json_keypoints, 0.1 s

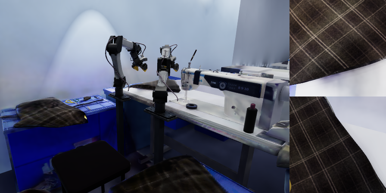R 500 156 186, 65 24 -72, 31 -95 -3, 93. L 306 339 179, 52 4 -85, 10 -100 1, 93. Camera -728 -972 410, 61 74 -28, 77 -63 1
{"right": {"points": [422.2, 126.9, 272.6, 482.2, 209.2, 187.7, 517.5, 102.1, 183.8]}, "left": {"points": [243.3, 334.1, 280.8, 311.3, 283.2, 178.9, 300.5, 395.8, 178.3]}}

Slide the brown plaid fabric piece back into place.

{"right": {"points": [422.4, 127.5, 273.5, 482.7, 210.5, 189.1, 518.1, 102.2, 184.9]}, "left": {"points": [243.3, 334.1, 280.8, 311.3, 282.9, 178.9, 300.4, 396.3, 178.3]}}
